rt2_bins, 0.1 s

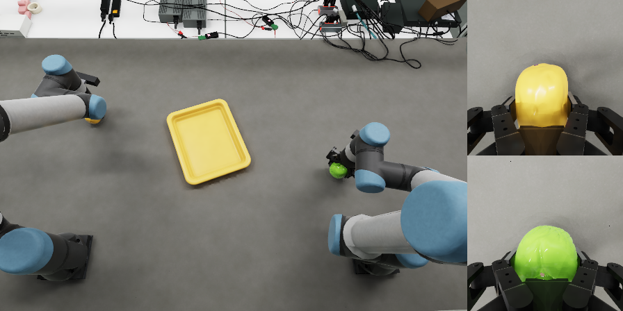R 299 -448 40, 1 0 -100, -67 -75 -1, 63. L 558 527 29, 0 0 -100, -31 -95 0, 51. Camera -76 -22 1027, 40 -2 -91, -2 -100 2

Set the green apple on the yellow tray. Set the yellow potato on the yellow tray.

0 128 128 133 128 128 128 186 128 128 133 128 128 128 221
